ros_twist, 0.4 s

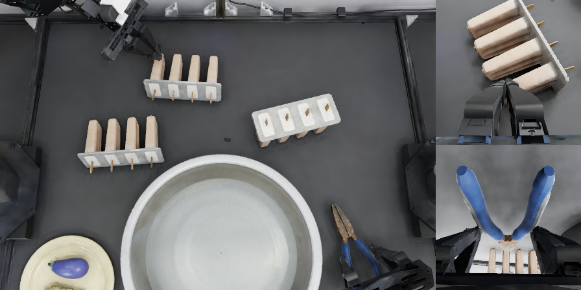R -131 -252 44, 54 19 -82, -34 94 -1, 59. L 294 140 54, -34 -74 -59, -91 42 1, 0. Camera -149 3 795, 30 1 -95, 0 -100 -1

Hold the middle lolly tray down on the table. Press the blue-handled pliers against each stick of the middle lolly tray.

right_twist: {linear: {x: -0.001, y: 0.000, z: 0.034}, angular: {x: 0.00, y: 0.00, z: 0.00}}
right_gripper: {position: 0.018}
left_twist: {linear: {x: 0.000, y: 0.000, z: 0.000}, angular: {x: 0.00, y: 0.00, z: 0.00}}
left_gripper: {position: 0.000}
